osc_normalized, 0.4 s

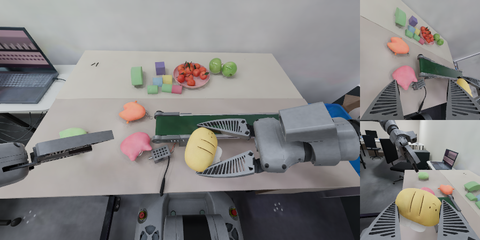R 429 11 186, 13 87 -48, 99 -11 8, 103. L 446 263 181, 50 -62 -60, -6 -72 70, 118. Camera 309 76 488, 55 -4 -84, -2 -100 3

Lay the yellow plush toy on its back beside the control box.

[-0.002, 0.013, -0.129, -0.189, 0.058, -0.024, -0.61, 0.059, 0.242, -0.112, 0.296, -0.001, 0.031, -1.00]
